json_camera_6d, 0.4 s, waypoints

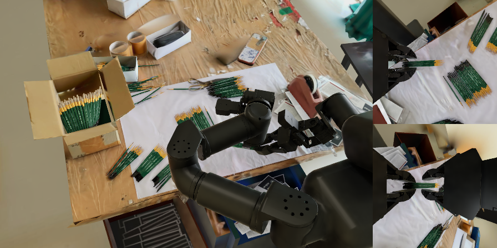R 259 83 1286, -73 28 62, 18 -79 58, 20. L 217 64 1267, 0 60 80, 24 -78 58, 30. Camera 1149, 0 -59 -81
{"right": {"position": [0.259, 0.083, 1.286], "rotation": [-0.656, -0.538, -0.530, 0.184, -0.795, 0.578], "gripper": 0.020}, "left": {"position": [0.217, 0.064, 1.267], "rotation": [-0.971, -0.191, 0.147, 0.241, -0.779, 0.579], "gripper": 0.030}}

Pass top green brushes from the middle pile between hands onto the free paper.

{"right": {"position": [0.259, 0.093, 1.299], "rotation": [-0.658, -0.538, -0.526, 0.184, -0.793, 0.581], "gripper": 0.018}, "left": {"position": [0.156, 0.058, 1.272], "rotation": [-0.863, -0.405, 0.301, 0.505, -0.694, 0.514], "gripper": 0.030}}
